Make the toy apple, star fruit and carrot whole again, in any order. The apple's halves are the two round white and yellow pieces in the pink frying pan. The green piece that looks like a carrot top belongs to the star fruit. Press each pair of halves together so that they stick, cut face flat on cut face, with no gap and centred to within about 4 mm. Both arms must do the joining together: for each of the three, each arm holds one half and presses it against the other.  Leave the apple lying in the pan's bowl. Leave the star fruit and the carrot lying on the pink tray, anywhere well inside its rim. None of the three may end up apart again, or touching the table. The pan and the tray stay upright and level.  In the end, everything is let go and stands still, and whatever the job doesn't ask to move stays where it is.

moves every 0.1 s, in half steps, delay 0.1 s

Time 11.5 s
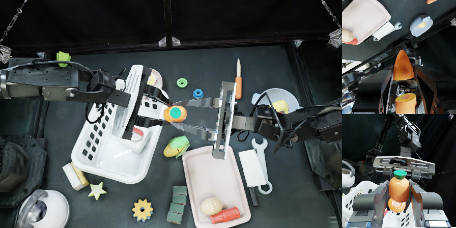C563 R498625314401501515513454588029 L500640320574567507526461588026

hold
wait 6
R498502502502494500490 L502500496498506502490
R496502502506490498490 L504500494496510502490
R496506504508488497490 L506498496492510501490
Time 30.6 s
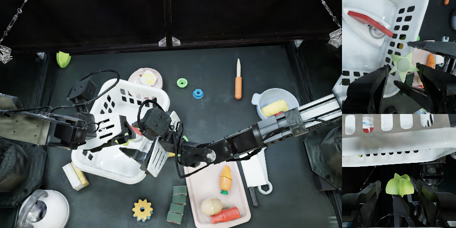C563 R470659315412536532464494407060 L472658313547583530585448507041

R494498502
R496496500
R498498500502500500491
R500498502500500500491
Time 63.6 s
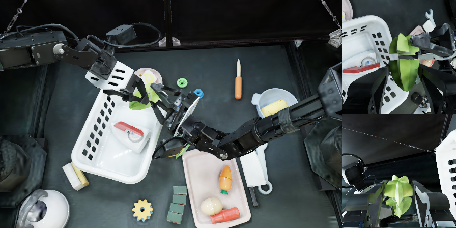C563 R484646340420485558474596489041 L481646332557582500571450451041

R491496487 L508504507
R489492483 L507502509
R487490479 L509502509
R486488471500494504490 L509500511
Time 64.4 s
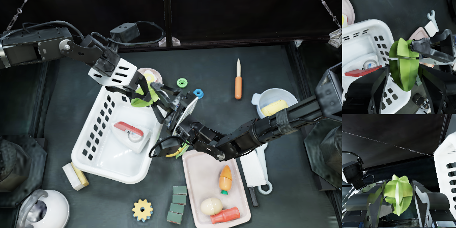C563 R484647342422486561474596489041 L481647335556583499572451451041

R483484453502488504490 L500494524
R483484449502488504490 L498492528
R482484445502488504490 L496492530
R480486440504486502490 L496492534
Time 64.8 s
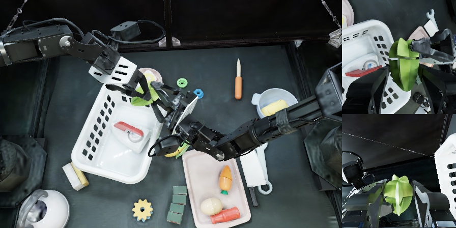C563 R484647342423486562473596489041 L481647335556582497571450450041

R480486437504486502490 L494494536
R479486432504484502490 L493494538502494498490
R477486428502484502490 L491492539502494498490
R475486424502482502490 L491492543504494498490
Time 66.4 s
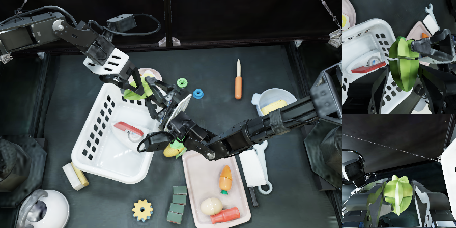C563 R481644344427485566471595490041 L478644337556582491567449447041

R479496402504476500490 L484486551508486497490
R479496402502476500490 L482488551508486499490
R479496402502476500490 L482488551508486499490
R479496402502476500490 L482488551508486499490
R500500500500500500490 L500500500500500500490
hold
R499502492 L498500504
R497502488 L498500506
R497502490 L498498504
R499502492 L496498502
R500502494 L496500502
R500502496 L496498502
R500502496 L496498502
R500502494 L496498502
R500502494 L496498502
R500502494 L496498502
R500502494 L496498500
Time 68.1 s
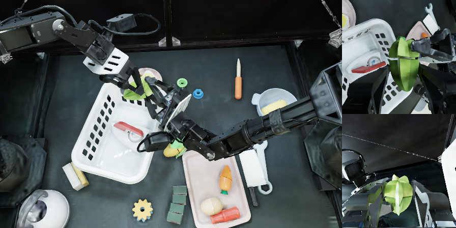C563 R481644344427485566471595490041 L478644337556582491567449447041

R500502496 L496498500
R500502494
R500502496
R502502496
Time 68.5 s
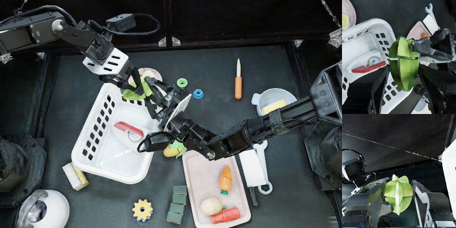C563 R481644344426484565471595491041 L477644337556582491567449447041

R502502496 L498500502500500500514
R502502496 L498500502500500500513
L498500500500500500509
R503500508 L502502494
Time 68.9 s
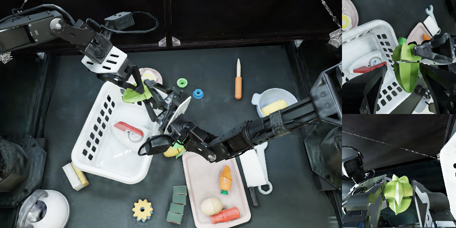C563 R480644342425485564472596490041 L477643338556582492568449447052

R503496512 L502504494
R503498512 L502504494
R503496512 L492488495
R503496512 L480472497
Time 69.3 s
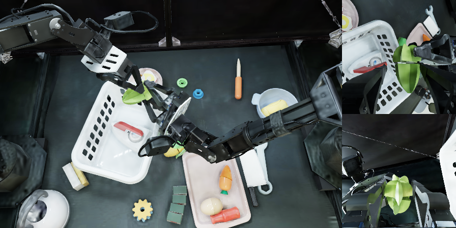C563 R480645341425485564472596490041 L477643338556582492568449447053

R501500508 L472456502
R501498508 L472446506
R523500488501506486490 L483464515500496500500
R541502463502510470490 L494484524498492502500
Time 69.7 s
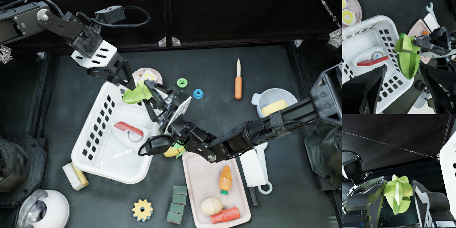C563 R481645342426486565473596490041 L472638338555583491568449447053

R554500440503508460490 L502496530498490504500
R555498424499504460490 L504506532498492506500
R557502426497502458490 L504508532495492508500
R559504432495500458490 L504510534495490508500
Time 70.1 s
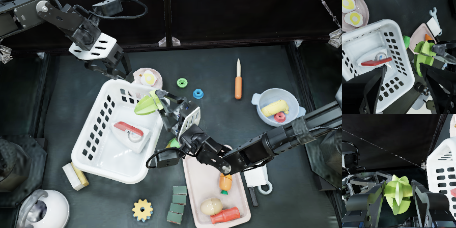C563 R490646334428502570496600494041 L471638343553585493572451452053

R559506436493496457490 L504510534495490508500
R556508438491494457490 L504508532496492506500
R552514443489492457490 L504508534496490506500
R548516447489490457490 L504508534496490506500
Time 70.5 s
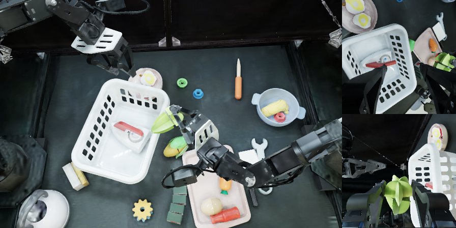C563 R500646324431523569523597491041 L471641348549587493577453457053

R543518451487488457490 L504510534497490508500
R541520457487486457490 L504510534497492508500
R537520460485484461490 L504512532495492508500
R533520462483484463490 L504512534495492508500
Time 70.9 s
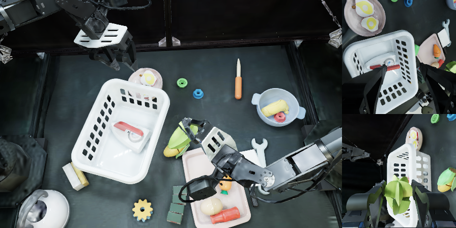C563 R508650318437545563549586487041 L471643353545589494582456463053

R526520466481482463490 L506514534495492508509
R524522466481482463490 L504516532495492508509
R518524469478482466490 L506516530496492506505
R516528477476482466490 L506518530495492508500
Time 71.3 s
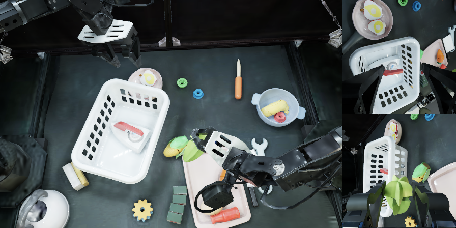C563 R515655313445566552570570485041 L471647359541591493586459469060

R513532479476480468490 L506520526495494508500
R511536481476480470490 L506520526495494508500
R507544480474480470490 L508522525495494508500
R505550482474482470490 L508524525495494508500
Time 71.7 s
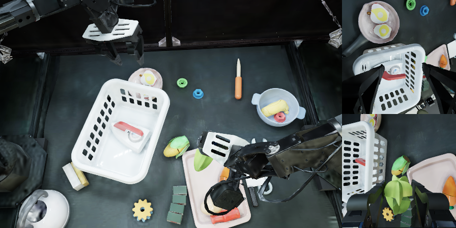C563 R519662310457582537585551486041 L471652363537593491589463473061

R499562486472482472490 L509524521495496508500
R495578488472482470490 L507524519493496508500
R491586489470484472490 L507524517495496508500
R491590489468486474490 L507524515495496508500
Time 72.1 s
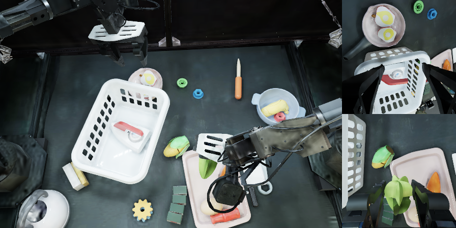C563 R521672309471594519594532489041 L472657366532594489591466477061

R489562491477490484490 L507516511498498506500
R491564491477492486490 L506514506496498506500
R491572491473490486490 L506516506496498506500
R490566493475492488490 L506514506
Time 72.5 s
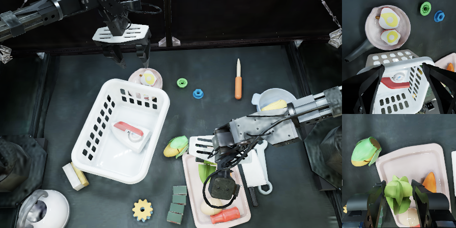C563 R522684308482598503598518492041 L473662367527595486593470480061

R490550497484498495490 L506518506498498506500
R490536495492498499490 L506522506495498508500
R490528493 L508528505495498508500
R494526494 L508526503495498508500
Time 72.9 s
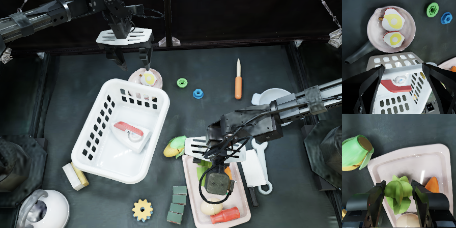C563 R521691308485599494599514492041 L473667368523596484595474482061

R498522496 L508526503495498510500
R498520498 L508528499495500510500
R500516498 L510528497495500510500
R500514498 L510528495495500510500
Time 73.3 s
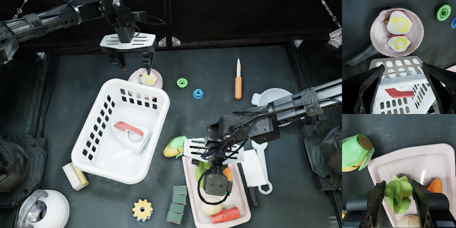C563 R520693307484599493599515492041 L472673369518596481597479484061

R502514498500498498514 L512526495495500508500
R502514498500498498510 L512528495495500508500
R502514498500498498506 L512526495495500508500
R500510496 L510526495495502510500
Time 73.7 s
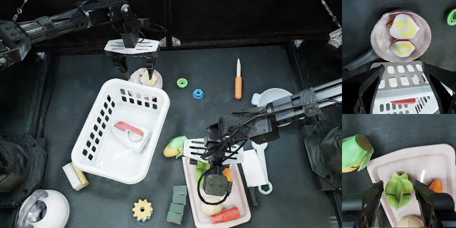C563 R520694307485599493599515492050 L473679369513597477598484486061

R504486498 L513524493497502510500
R506470500 L510520495497502508500
R508460503 L512514495
R500464500 L510504497
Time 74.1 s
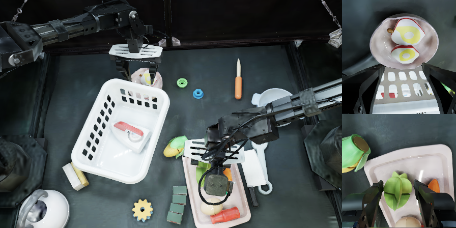C563 R521693307487599493599513493050 L473685369507596474599489487061

R498466502 L510498495
R496466502 L510492495
R496464504 L512492495
R494466504 L510492495
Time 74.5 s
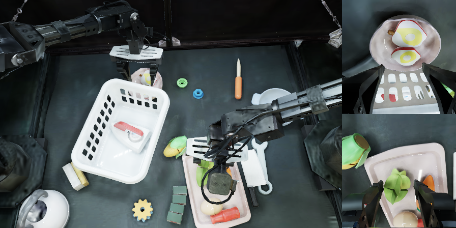C563 R523690307488599493599512493050 L473686369507596474599490487061

R490466503 L510492497
R490466503 L508492497
R490464503500500506500 L506494498
R490470503500502506500 L502496500
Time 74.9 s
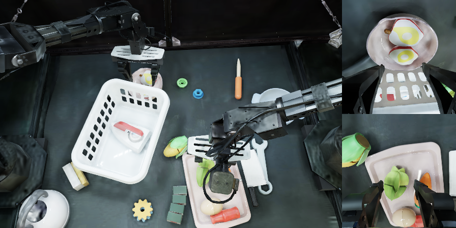C563 R524687307488599493599511493050 L474686369507596474598489486061

R488476503500502506500
R486478503500500506500
R486480503500500506500
R488480503500502506500
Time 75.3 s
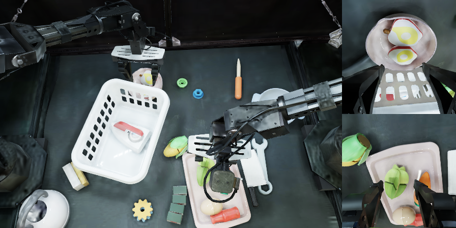C563 R524686308488599493599511493050 L474686369507596475598489486061

R488482501502502506500
R490486501
R494490502
R498494500
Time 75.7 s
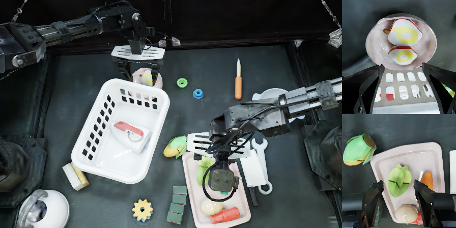C563 R522684308486599494599514493050 L474686369507596475598489486061

hold
hold
hold
hold
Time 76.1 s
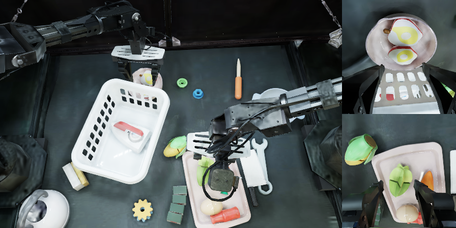C563 R522684308486599494599514493050 L474686369507596475598489486061

L502506496502502504500
L502512494504504506500
L504518494502504504500
L502524494
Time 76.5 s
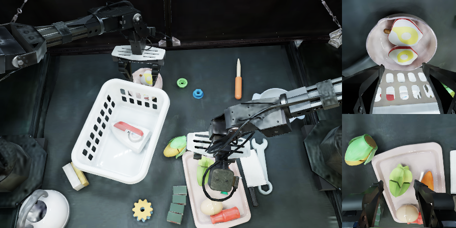C563 R522684308486599494599514493050 L475686368505597476598491485061

L500526498
L500526498
L498526498
L498526496
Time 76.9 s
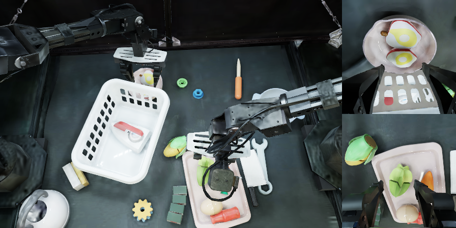C563 R522684308485599494599514493050 L475688368505597476598491485061

L496526496
L494524494
L494520494
L494518494
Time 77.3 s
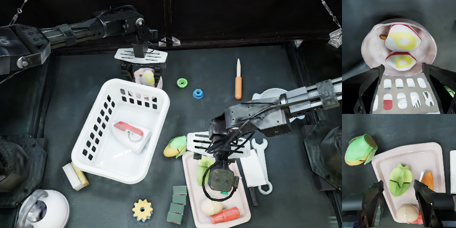C563 R522684308486599494599514493050 L476689369506597477598491485061

L493518491
L493518491
L494516494
L495512492
L496506496
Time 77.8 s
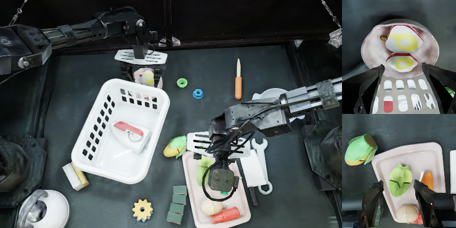C563 R522684308486599494599514493050 L475690368505597476598491485061

L496504498
L500504498
hold
hold
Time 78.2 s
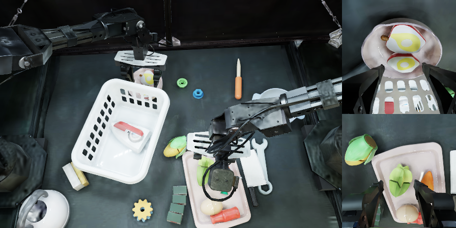C563 R522684308486599494599514493050 L475691368504597476598492484061

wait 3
L500502500
L502504500
L500508500
L500510500
L500510500
L500512498
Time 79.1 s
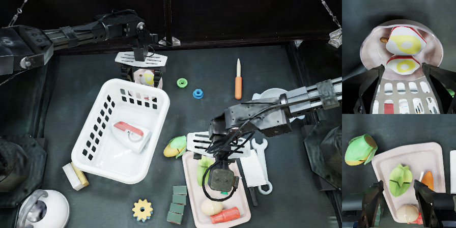C563 R522684308486599494599514493050 L475692368504597476598492484061

L500512498
L502510498
L500506498
hold
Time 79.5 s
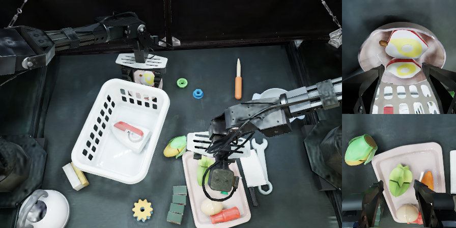C563 R522684308486599494599514493050 L475694368504597476598492484061

hold
hold
L500500500500500500495
L500500500500500500495
L500500500500500500490
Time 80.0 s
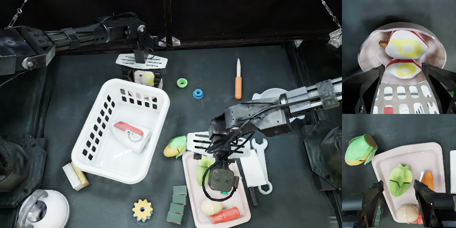C563 R522684308486599494599514493050 L475694368504597476598492484058

L500500500500500500490
L500500500500500500490
L500500500500500500495
L500500500500500500495
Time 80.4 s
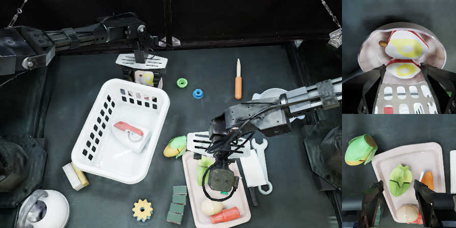C563 R522684308486599494599514493050 L475694368504597476598492484055

L500500500500500500495
L500500500500500500505
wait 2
R500486500496500504500 L500488500504498498500
R500472502493502508500 L500476500508498499500
